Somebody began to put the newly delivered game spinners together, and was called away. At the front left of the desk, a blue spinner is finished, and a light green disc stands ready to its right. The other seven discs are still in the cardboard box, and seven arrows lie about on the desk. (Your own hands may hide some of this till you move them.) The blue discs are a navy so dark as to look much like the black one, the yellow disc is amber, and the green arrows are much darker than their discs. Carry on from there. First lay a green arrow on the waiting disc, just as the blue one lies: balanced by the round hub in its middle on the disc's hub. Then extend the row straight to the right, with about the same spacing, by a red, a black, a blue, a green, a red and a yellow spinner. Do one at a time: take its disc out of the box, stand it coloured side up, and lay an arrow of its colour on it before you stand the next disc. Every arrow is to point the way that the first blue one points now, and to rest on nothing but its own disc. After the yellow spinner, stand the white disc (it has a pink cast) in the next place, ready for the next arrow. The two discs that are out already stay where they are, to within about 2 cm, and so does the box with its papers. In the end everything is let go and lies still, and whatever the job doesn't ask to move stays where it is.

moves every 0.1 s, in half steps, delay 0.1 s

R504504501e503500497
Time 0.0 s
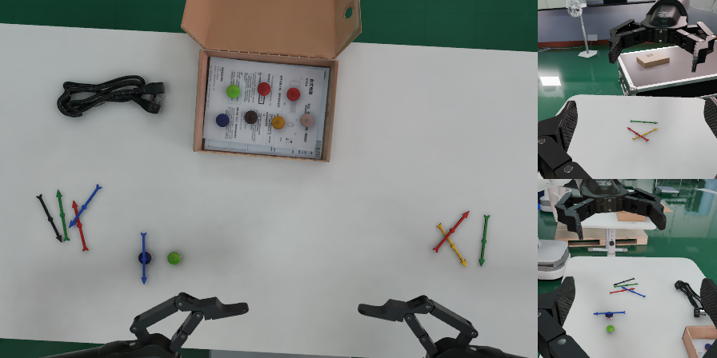C594 R522616196402512516516494599099e627617130 L504614196598509516516507402099e399618131

R517514506500504497500e506498489
R535530510499510493500e513496476
R555550512498514487500e518494462
R575568515497518480500e522488455
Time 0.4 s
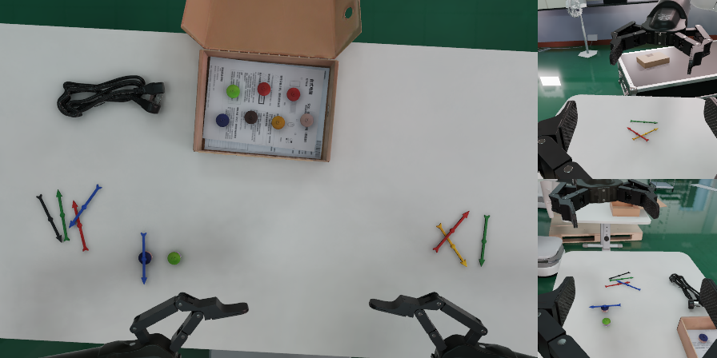C594 R528621197404515521521493598099e629616126 L504614196598509516516507402099e399618131

R593580513496520476500e526480447
R610590505495520470500e529472439
R629598497494520466500e531462435
R646600489494520460500e532450433
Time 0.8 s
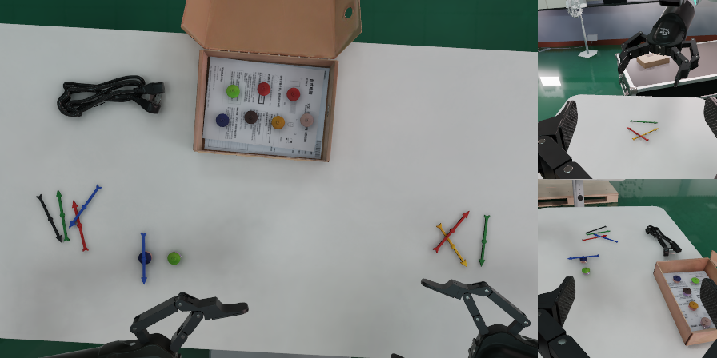C594 R548637199412533534532489594099e634611115 L504614196598509516516507402099e399618131

R657600477493518453500e531438435
R665594466492514448500e529426442
R669582456492508445500e524416453
R671570452491504441500e520406469
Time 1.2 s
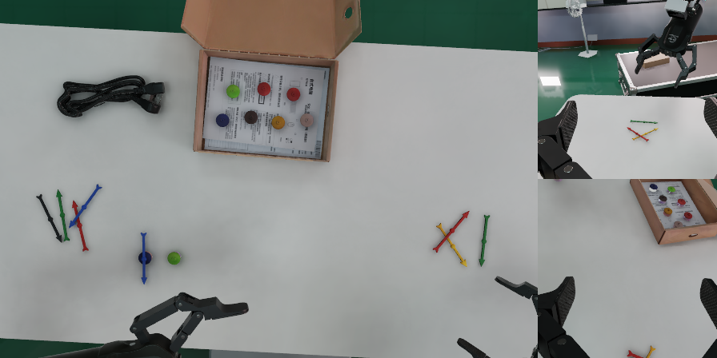C594 R576653196429557541537482591099e639600106 L504614196598509516516507402099e399618131

R668552452488498438500e514400486
R655538453487488436500e509396508
R643520463488480438500e502398527
R624512476487474442500e495406545
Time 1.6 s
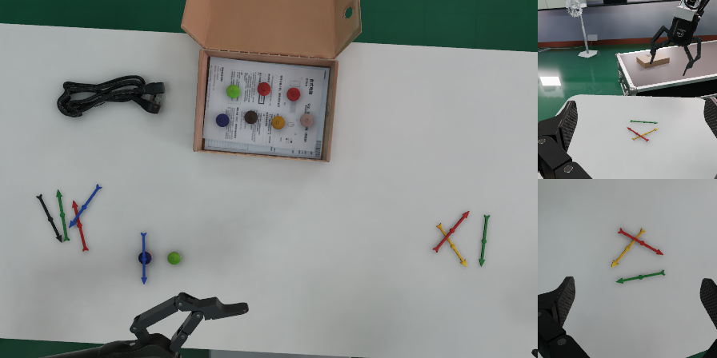C594 R611662187461586533520473594099e641579105 L504614196598509516516507402099e399618131

R603502492487470445500e488416564
R572498509487464448500e481430579
R544504518485458452500e474446592
R516512530486454461500e468462601
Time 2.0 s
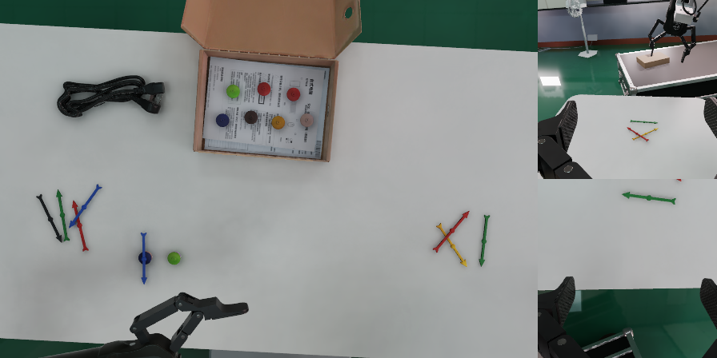C594 R627661189488597521488478597099e638566119 L504614196598509516516507402099e399618131

R490524538486450466500e463480606
R468534541484452473500e459498608
R445546539486452480500e456514602
R430556532486454486500e456528594
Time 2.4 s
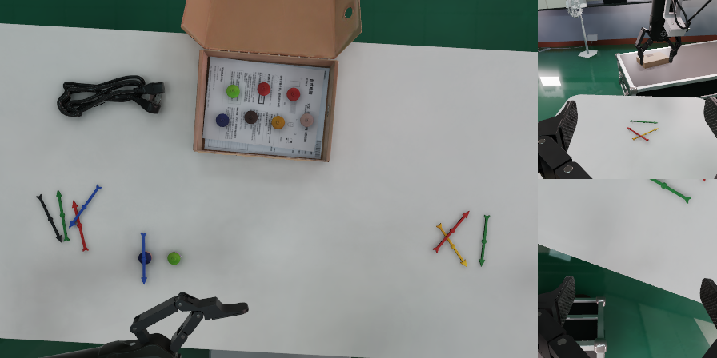C594 R621667198502599511454491588099e631564138 L504614196598509516516507402099e399618131

R418562526489456492500e455540582
R410564518489460494500e455546574
R411564508490464499500e458548563
R414560502490468502500e461548551
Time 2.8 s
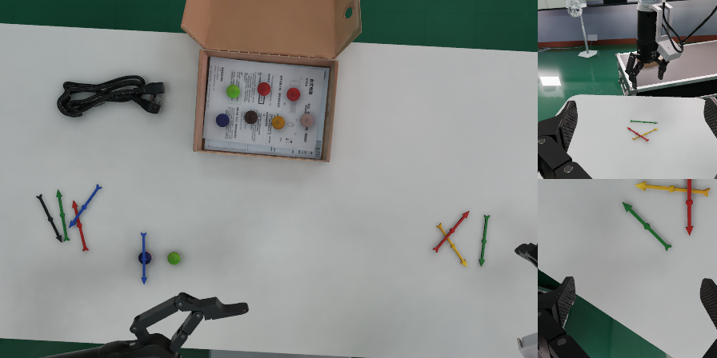C594 R607677202503600506433498574099e623570151 L504614196598509516516507402099e399618131

R425552496492474503500e465544541
R436544493493480504500e471538533
R453532493494486503500e479530521
R473520496497492500500e486518514
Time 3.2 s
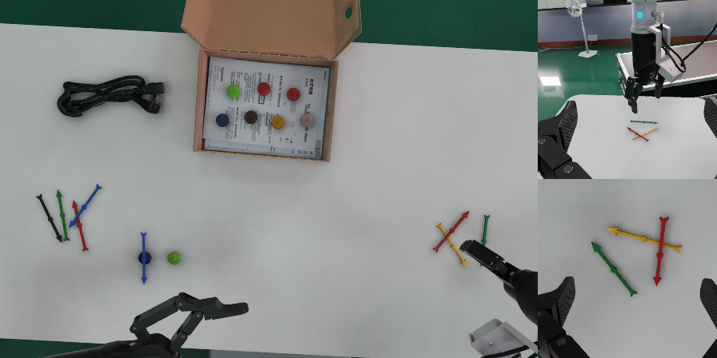C594 R593686202500600501422500562099e618578159 L504614196598509516516507402099e399618131

R489508497e494508506
hold
hold
hold
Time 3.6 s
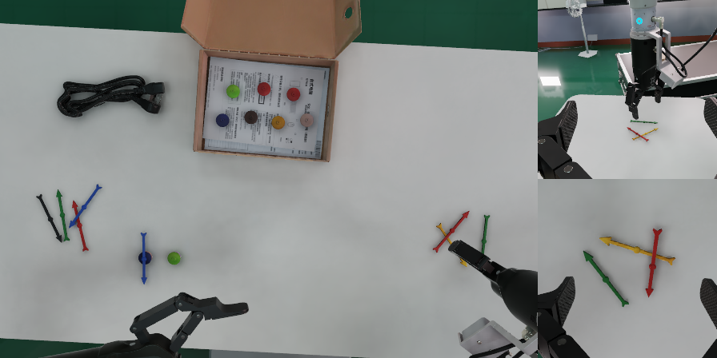C594 R590688202500600500420500560099e616580160 L504614196598509516516507402099e398618130

hold
L496504501e499500496
L483516506501496504500e493498487
L463534512502490510500e486496472
L442554516502484516500e478490456
L421574518502482521500e473484445
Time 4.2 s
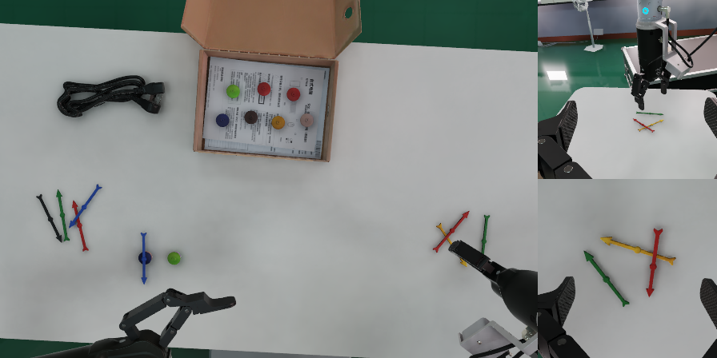C594 R590688202500600500420500560099e616580160 L499618198597512521520509402099e397617127

L403588514502480527500e468474438
L384598510502478533500e465464430
L370606498503480540500e464452428
L356610487502484547500e465438430
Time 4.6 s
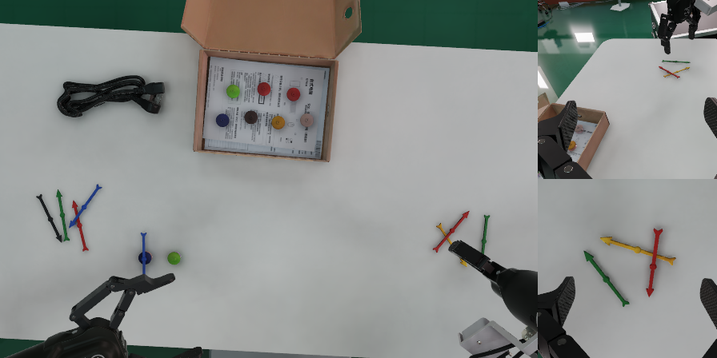C594 R590688202500600500420500560099e616580160 L480634201589529534530518406099e391611116

L344608476500488554500e468422438
L336598468501492559500e471410447
L334586458501500565500e477398461
L338576453498510568500e483390480
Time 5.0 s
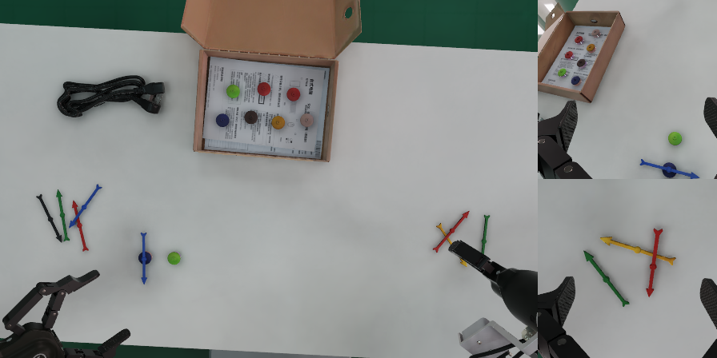C594 R590688202500600500420500560099e616580160 L445655196567562542525535410099e385594105

L348564452495520568500e492384503
L357536466499528566500e499384518
L375530470495538568500e506388542
L399528474491546564500e515402562
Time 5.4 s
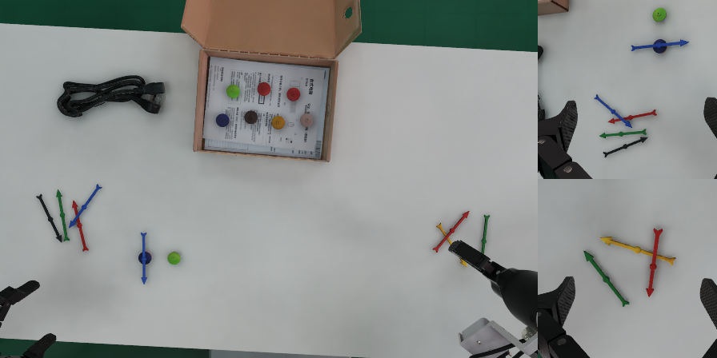C594 R590688202500600500420500560099e616580160 L418664189538587532490538408099e384574107

L429520495492554557500e523414582
L455526500489558551500e531430594
L482526513488562544500e536448603
L507532518486564537500e542468609
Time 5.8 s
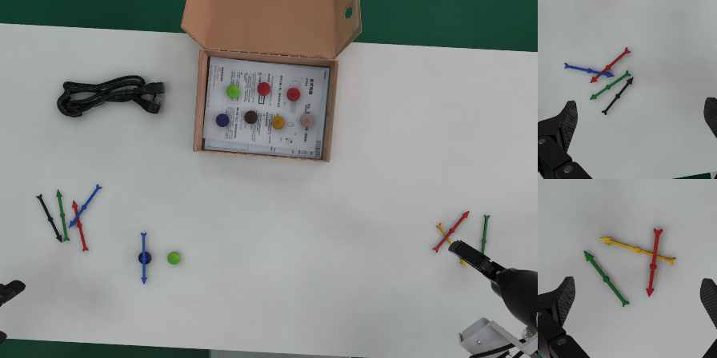C594 R590688202500600500420500560099e616580160 L408668191515597517443523421099e389560122

L530544518488564530500e546486607
L550552515486564523500e548500600
L562554514487560516500e549512596
L571558508487554510500e547522586
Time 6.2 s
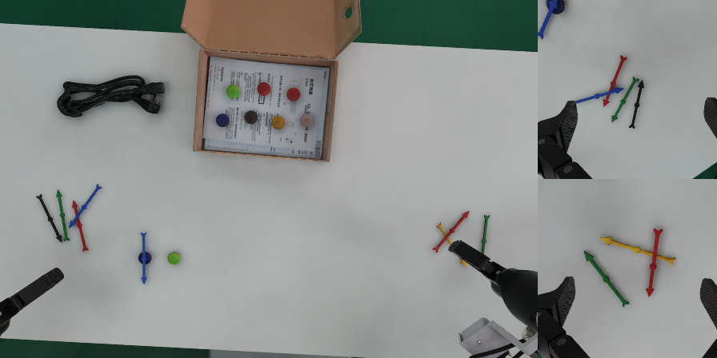C594 R590688202500600500420500560099e616580160 L416676195504600506412506452099e398558141

L571558499487548507500e545528575
L571552497490542504500e540530562
L559544494493534501500e532526545
L547532493494524500500e523520531
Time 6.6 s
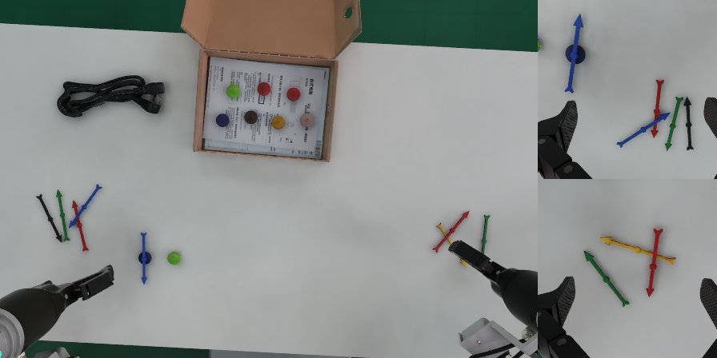C594 R590688202500600500420500560099e616580160 L429686195501600499402501480099e405563153

L527520496497514500500e514514520
L513508498497506500500e507506510
hold
hold
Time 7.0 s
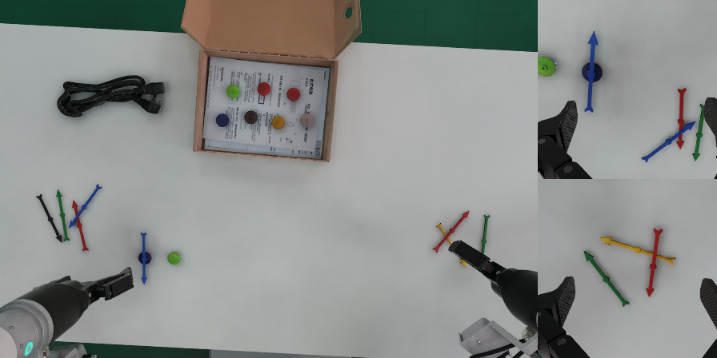C594 R590688202500600500420500560099e616580160 L433688195501600497401501485099e407565157

hold
hold
hold
L490504507503502500462
L482508516503500500462
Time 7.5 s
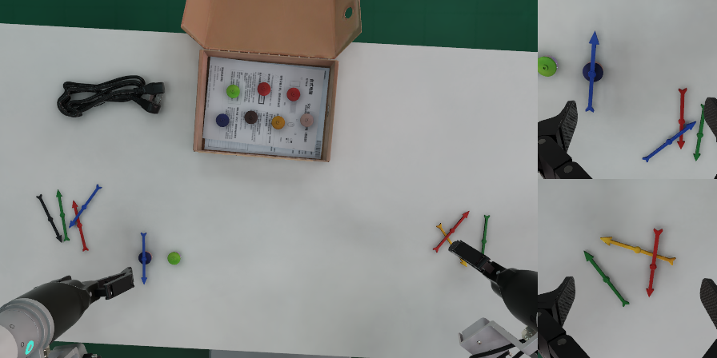C594 R590688202500600500420500560099e616580160 L433688195501600497401501486095e407565157

L455518537504498501460
L437528553507498501460
L419536566509498503463
L410540572510496501476
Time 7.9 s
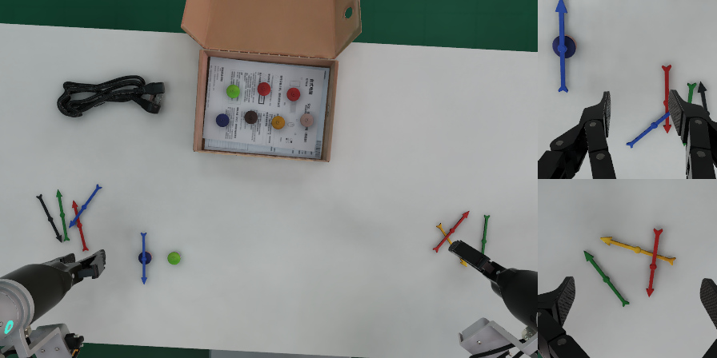C594 R590688202500600500420500560099e616580160 L421693205500600502401501487035e407570158

L420536564509496503490
L434532553507496501500
L459522536
L473516521
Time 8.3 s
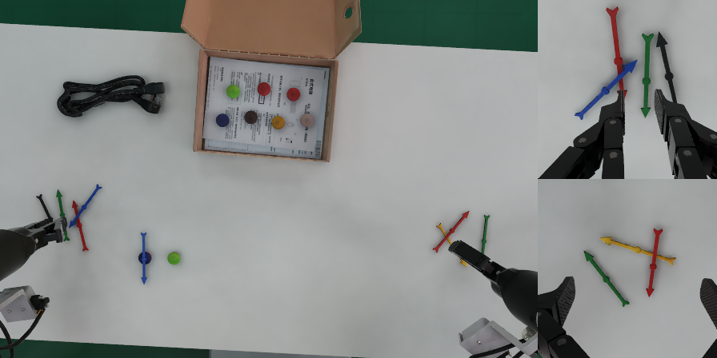C594 R590688202500600500420500560099e616580160 L406699217499600508401500485025e409576160

L493508507
L501504501
hold
hold
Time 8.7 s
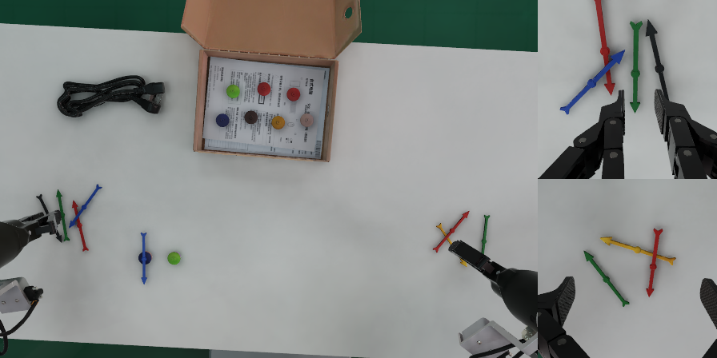C594 R590688202500600500420500560099e616580160 L405700218499600508401500485025e411578162

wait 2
L500504506501500501495
L499508513501502501495
L496524516
L499540516
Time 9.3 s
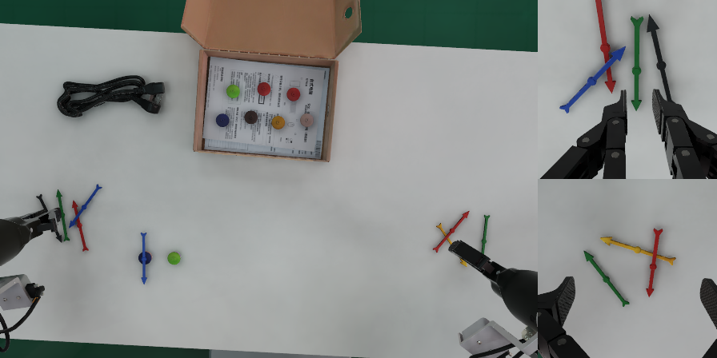C594 R590688202500600500420500560099e616580160 L405701220499600509401500486021e412580163

L503544508
L503538503
L501524501
L500516500
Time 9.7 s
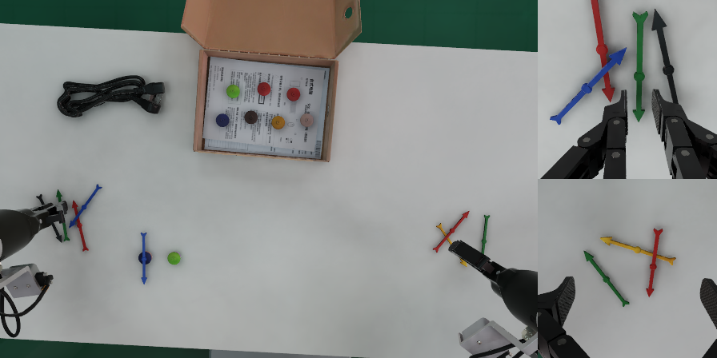C594 R590688202500600500420500560099e616580160 L405708221499600508401500486021e415585165

L500506500
hold
hold
hold
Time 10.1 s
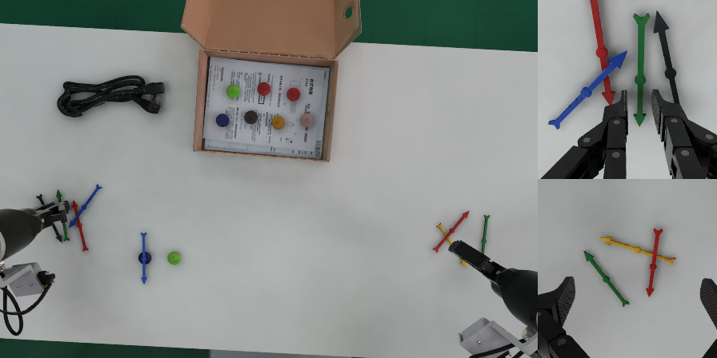C594 R590688202500600500420500560099e616580160 L405709221499600508401500486021e416586166

hold
L499502501500500500480
L499502501500500500480
L497502497500500500488
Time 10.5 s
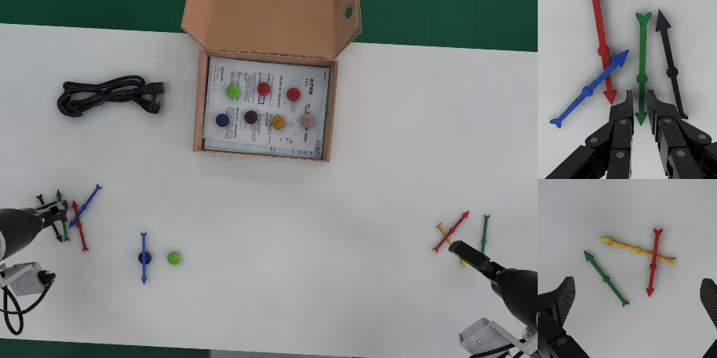C594 R590688202500600500420500560099e616580160 L405709221499600508401500486008e416586166

hold
hold
hold
L499488499
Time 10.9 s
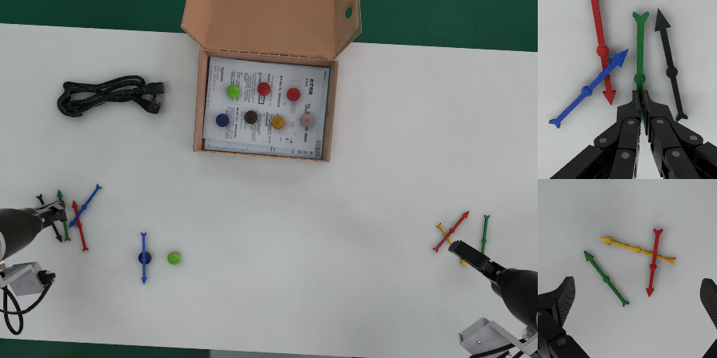C594 R590688202500600500420500560099e616580160 L405709221499600509401500486003e415585165

L500474497
L510442496500480500498
L518416493500464500498
L531420491503448500498
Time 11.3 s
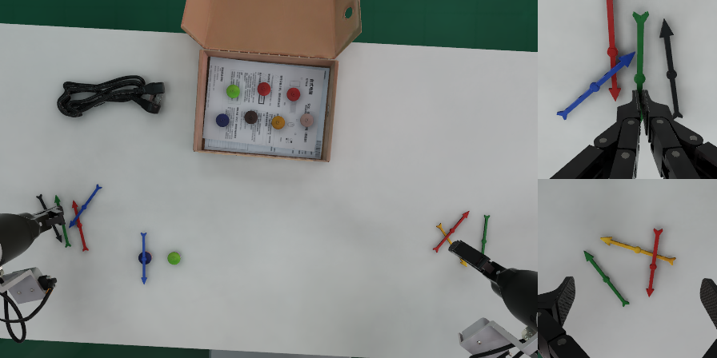C594 R590688202500600500420500560099e616580160 L408700219499600507404500472003e413580164

L524452496504456501498
L531460488501450501498
L520470491501458501498
L535474490501452501498
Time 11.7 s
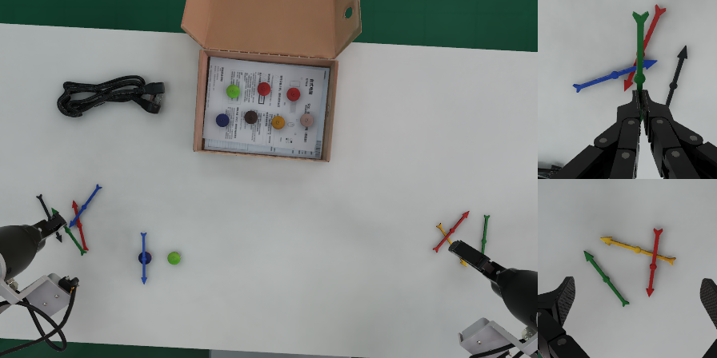C594 R590688202500600500420500560099e616580160 L413693216496600506419500442003e412571162

L524486490501458501498
L541484487500448500498
L551488477501416501498
L569490473501408501498
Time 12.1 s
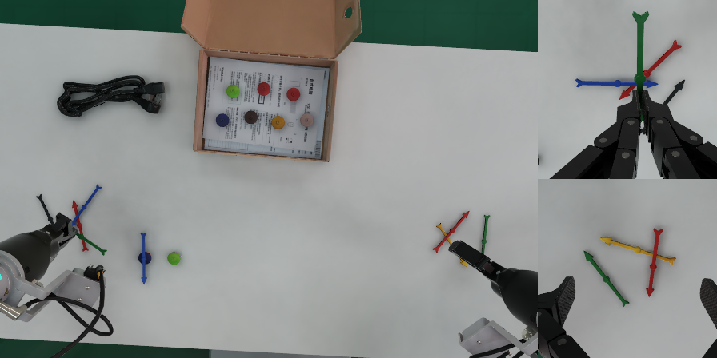C594 R590688202500600500420500560099e616580160 L420691212493600504450500413003e414567163

L569496473501404501498
L570502471500400500498
L572508470500400500498
L572510470500404500498
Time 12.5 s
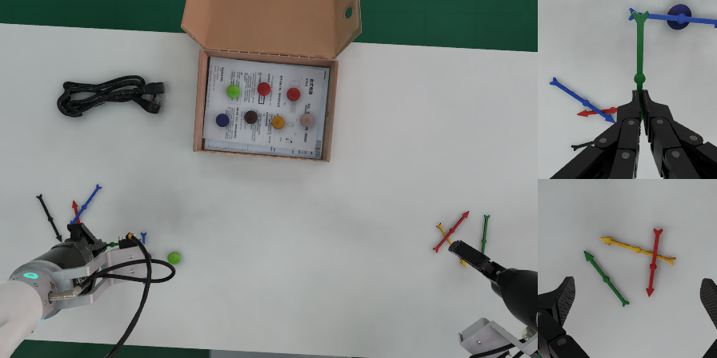C594 R590688202500600500420500560099e616580160 L434691205492600497529500404003e421563167

L569514470501406501498
L568516471501406501498
L568520471500408500498
L566520473501410499498
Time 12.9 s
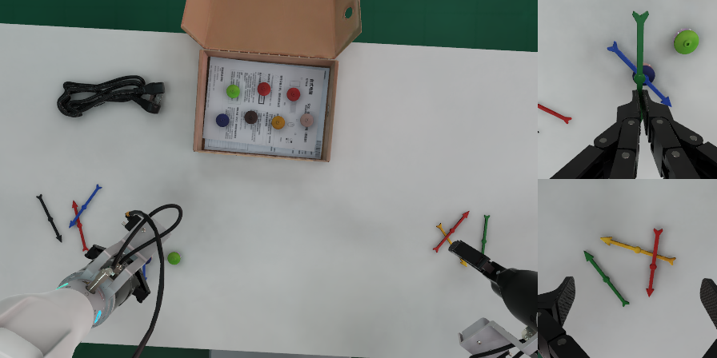C594 R590688202500600500420500560099e616580160 L447695198495600493585500448003e427561170

L556520474501422499498
L549516478500434500498
L532510490500456500498
L523506494501476499498
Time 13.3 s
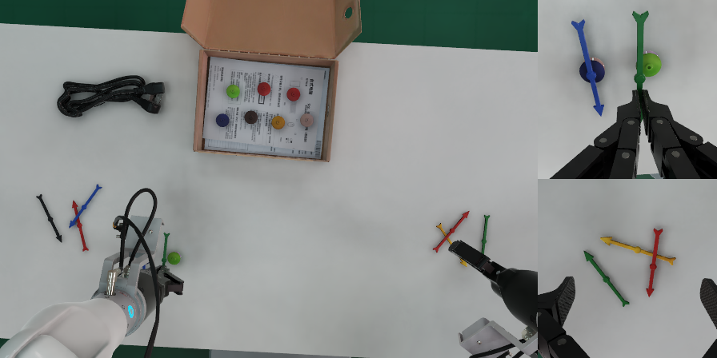C594 R590688202500600500420500560099e616580160 L457699193499600491600500495003e431560171

L508502500503488500498
L503500503
L500498506
L501498504
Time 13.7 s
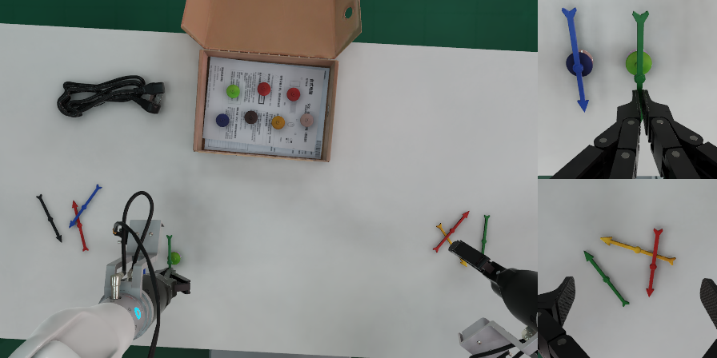C594 R590688202500600500420500560099e616580160 L458699192500600492600500500003e431560171

L500498506
L500498506
L500498503
hold
hold
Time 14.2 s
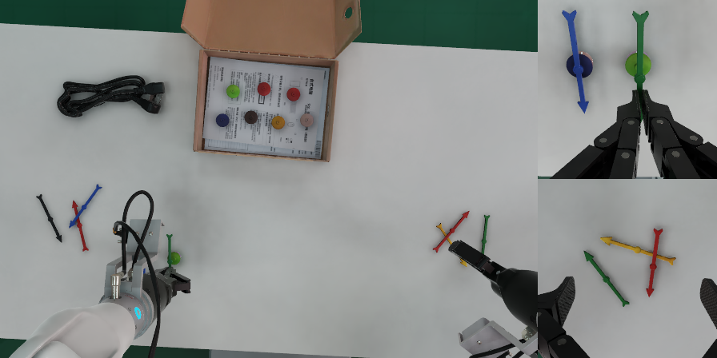C594 R590688202500600500420500560099e616580160 L458699193500600492600500500003e432560171

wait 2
L500506500
L500510497497502500498
L500518494
L504524493
L504524496
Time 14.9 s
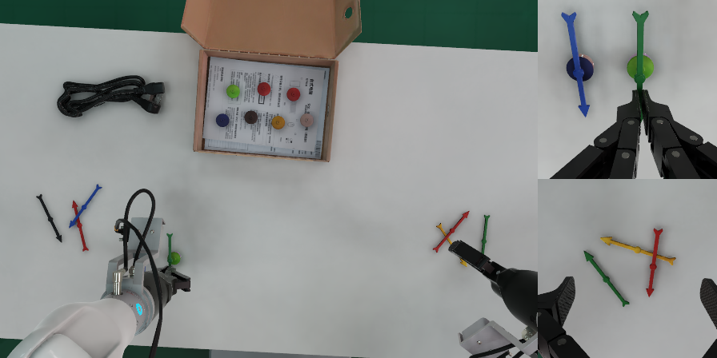C594 R590688202500600500420500560099e616580160 L458702193500600491600500499003e432562172

L500522497
L499514499
L500510497
L500504500
